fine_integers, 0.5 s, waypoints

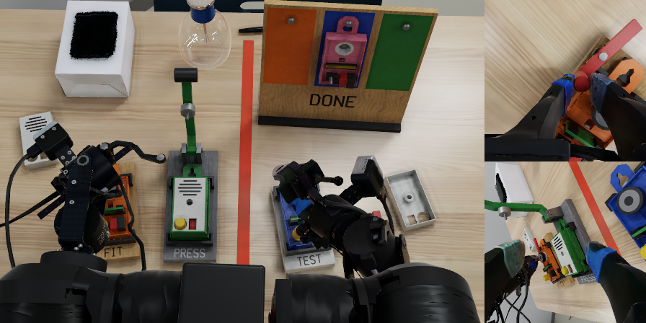R 266 -66 152, 65 47 -59, -39 -47 -80, 54. L 300 255 53, 30 29 -91, 69 -72 0, 14. Camera -99 -8 1012, 42 1 -91, 2 -100 0
26553,-6650,15187,-20983,8785,-6025,5396,29999,25546,5338,-27086,-10899,-5887,1382

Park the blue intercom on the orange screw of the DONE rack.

27196,-7790,13126,-25190,5139,-5485,7312,30158,25519,6276,-27104,-10957,-5895,2820
